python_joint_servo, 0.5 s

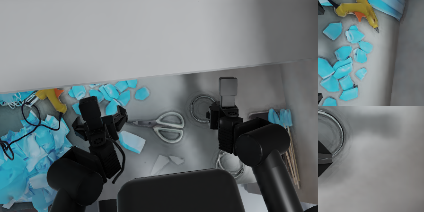R joints 16 -11 10 -112 -41 59 -38, 340 -182 31, 47 -4 -88, -9 -100 0, 2. L joints 20 18 -20 -122 44 41 52, 350 167 100, 66 12 -74, 18 -98 0, 107. Camera 152 18 1208, 18 -2 -98, -11 -99 0
right.servo_j([0.276, -0.192, 0.175, -1.953, -0.721, 1.028, -0.668])
right.gripper.move(0.002)
left.servo_j([0.350, 0.322, -0.355, -2.125, 0.763, 0.715, 0.902])
left.gripper.move(0.107)

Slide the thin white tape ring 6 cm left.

right.servo_j([0.257, -0.229, 0.239, -1.902, -0.762, 0.948, -0.700])
right.gripper.move(0.018)
